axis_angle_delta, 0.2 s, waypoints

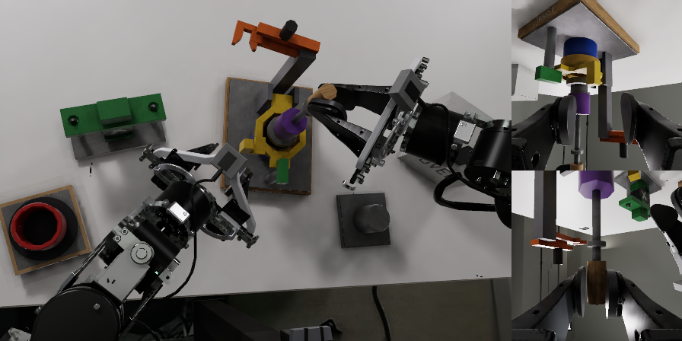R 317 -3 240, 50 75 -44, -83 56 1, 21. L 257 90 142, 62 -54 -57, 65 76 -1, 45. Camera 145 200 707, 17 -25 -95, -2 -97 25

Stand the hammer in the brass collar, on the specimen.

right position: -0.1 0.0 -1.0; rotation: 0.06 0.75 -0.66 0.4; gripper: 0.2
left position: 0.0 0.0 0.0; rotation: -0.50 -0.86 0.13 0.1; gripper: 4.5
